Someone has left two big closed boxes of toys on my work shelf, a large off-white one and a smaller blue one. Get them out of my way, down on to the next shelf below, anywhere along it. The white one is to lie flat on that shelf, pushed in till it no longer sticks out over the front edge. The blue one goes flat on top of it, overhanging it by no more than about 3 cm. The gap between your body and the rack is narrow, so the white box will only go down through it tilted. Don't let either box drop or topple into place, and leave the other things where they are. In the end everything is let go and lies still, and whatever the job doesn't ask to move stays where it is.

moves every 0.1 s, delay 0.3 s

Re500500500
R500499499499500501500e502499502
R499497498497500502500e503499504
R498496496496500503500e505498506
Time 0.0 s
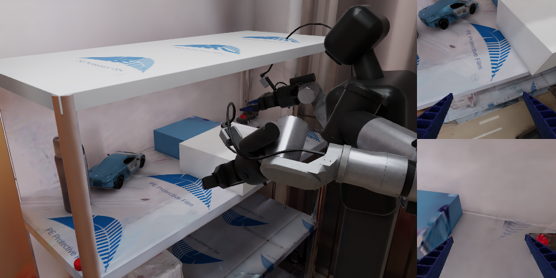C522 R536615624414527544545498589104e639636571 L506616454459558570586500551104e597575386

R497495495495500505500e507498507
R497494493494499506500e509497509
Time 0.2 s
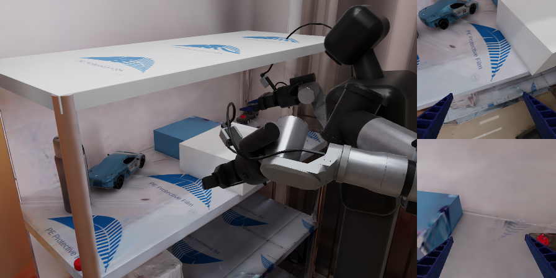C522 R536615623414527543545500589104e639636572 L506616454459558570586500551104e597575386

R498495492492499505500e510496510
R497495491491499505500e510495512
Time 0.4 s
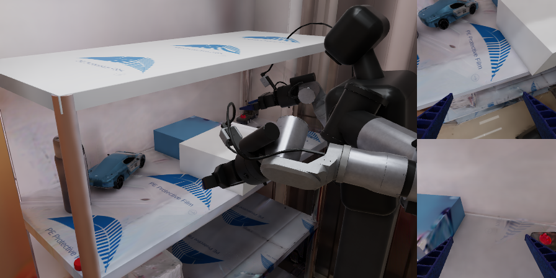C522 R535614622413525542545505589104e640635574 L506616454459558570586500551104e597575386

R497494489490499506500e512494513
R497495487489498507500e514493513
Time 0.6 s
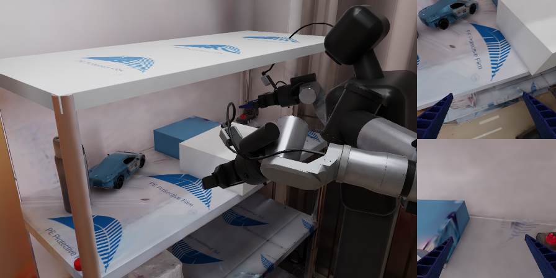C522 R535613621412524540544513589104e642635576 L506616454459558570586500551104e597575386

R497497485488498506500e515492514
R498499484486498505500e515490515
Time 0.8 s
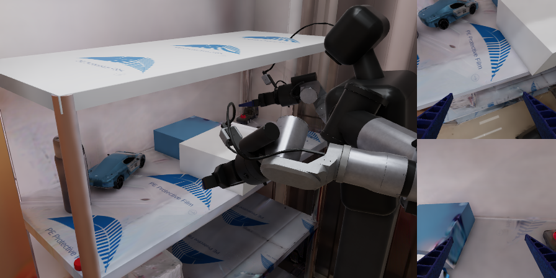C522 R534611619410523538543522588104e645633578 L506616454459558570586500551104e597575386

R499499482484498505500e515489515
R500502482483498505500e516488515
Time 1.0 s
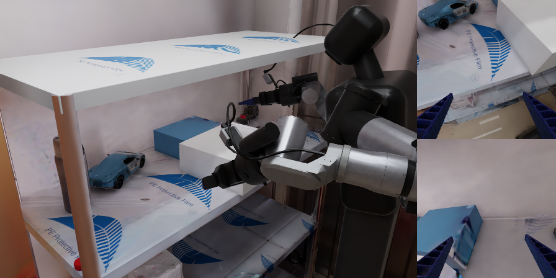C522 R534611616409522535541532585104e647632581 L506616454459558570586500551104e597575386

R500504481483498504500e517487515
R501506480481498502500e516486515
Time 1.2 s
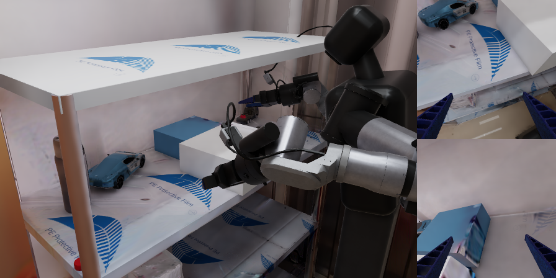C522 R533610612408523531538544581104e651629585 L506616454459558570586500551104e597575386

R503507478480498501500e515485515
R504509479479498501500e516484514
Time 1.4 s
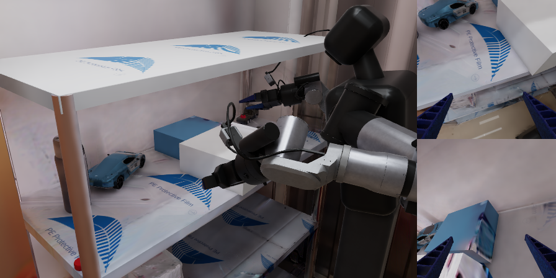C522 R533611609406523527535556575104e654627588 L506616454459558570586500551104e597575386

R505511479478499500500e517483513
R507512480478500498500e515482513
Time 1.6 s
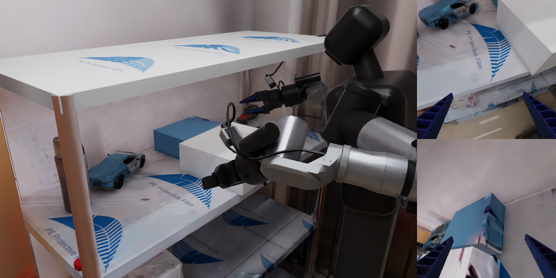C522 R534612604406526522534567566104e657624591 L506616454459558570586500551104e597575386

R508513479478500497500e515481512
R509514480478501497500e515481511
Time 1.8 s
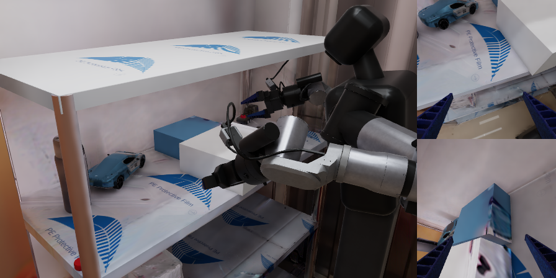C522 R535614600406529516533578553104e660620594 L506616454459558570586500551104e597575386

R511515481478502496500e514480510
R512515482478502495500e513480510
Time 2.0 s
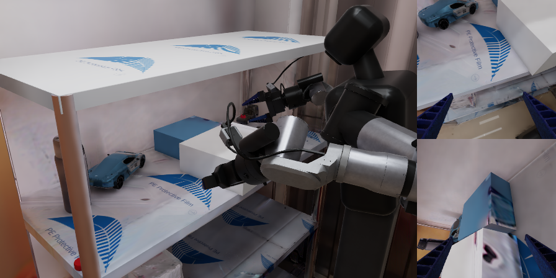C522 R536616596406533511535585539104e663616596 L506616454459558570586500551104e597575386

R512515483479503494500e511481509
R513515485480504493500e510481508
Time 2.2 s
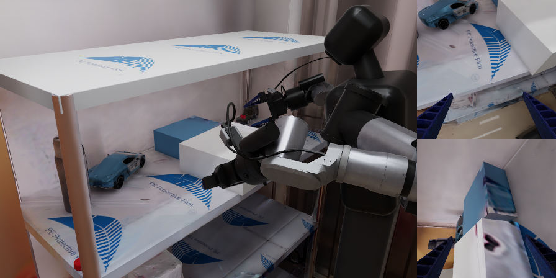C522 R538619592407537507538590524104e666612599 L506616454459558570586500551104e597575386

R513514485481504494500e510482507
R512513487481504494500e509482506
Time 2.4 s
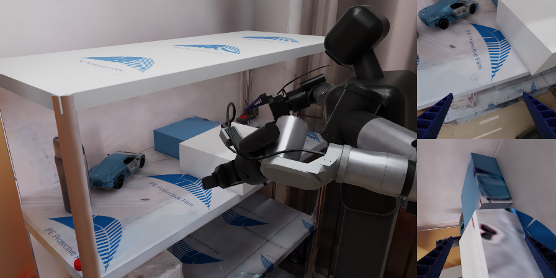C522 R541622589409542503542590508104e669608600 L506616454459558570586500551104e597575386

R512513488482504493500e508484505
R512511492485505494500e507485504
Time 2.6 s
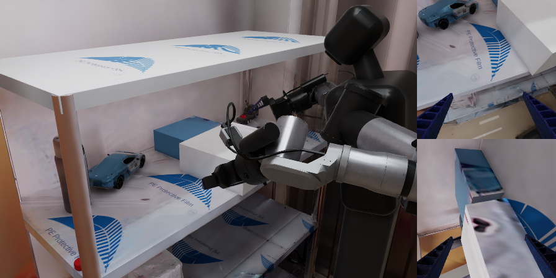C522 R543625586411546500546589494104e670604602 L506616454459558570586500551104e597575386

R511510492486505494500e507486503
R510510492488504495500e505488503
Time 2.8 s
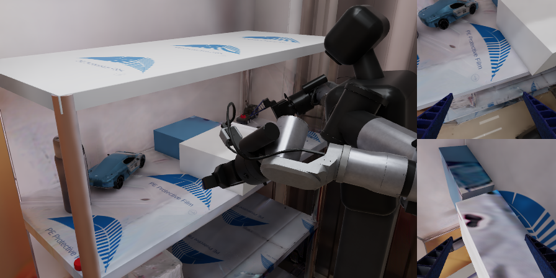C522 R546627583413550496550584480104e672601603 L506616454459558570586500551104e597575386

R508507494490503496500e505490502
R507506495492503496500e504492502
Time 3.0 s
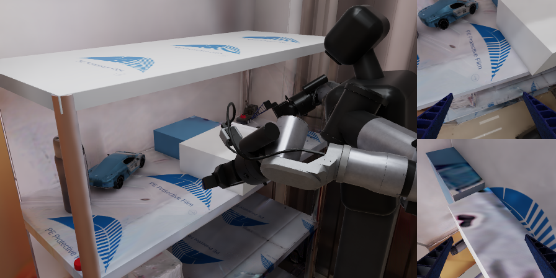C522 R548629582415553494552580469104e673598604 L506616454459558570586500551104e597575386

R505504497494502497500e502494501
R503503498497501499500e502496501
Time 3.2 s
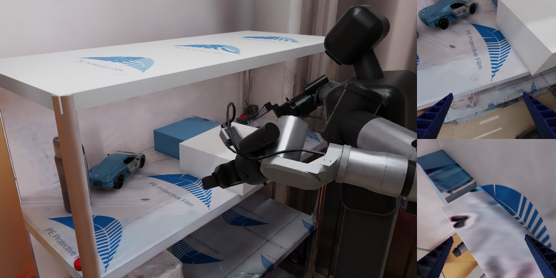C522 R550631580417555491554576462104e674596604 L506616454459558570586500551104e597575386

R501501500e501498500
R501502500
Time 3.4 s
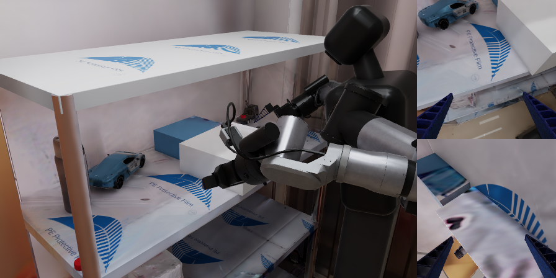C522 R551632580418556490555572458104e675594605 L506616454459558570586500551104e597575386

hold
hold
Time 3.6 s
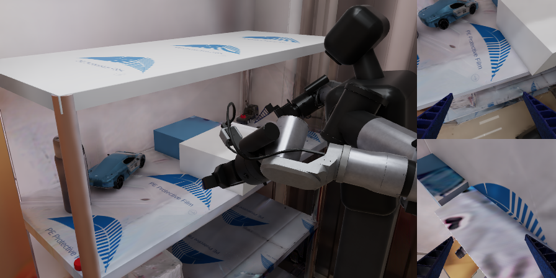C522 R551632580418556490554572457104e675594605 L506616454459558570586500551104e597575386

hold
hold
